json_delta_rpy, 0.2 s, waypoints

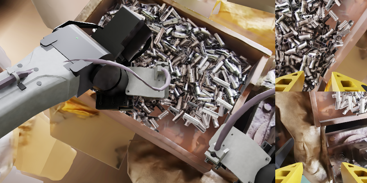R 208 -186 198, 22 13 -97, 90 -41 15, 47. L 328 60 123, 23 -16 -96, -95 -25 -18, 34. Camera 108 -28 702, 36 10 -93, 27 -96 0

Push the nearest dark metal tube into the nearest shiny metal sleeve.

{"right": {"position": {"x": 5.7, "y": -0.6, "z": -24.1}, "rotation": {"roll": -3.2, "pitch": 1.9, "yaw": 17.6}, "grip": 0.40}, "left": {"position": {"x": 19.8, "y": -50.8, "z": -25.1}, "rotation": {"roll": 3.6, "pitch": -1.2, "yaw": -19.1}, "grip": 0.23}}
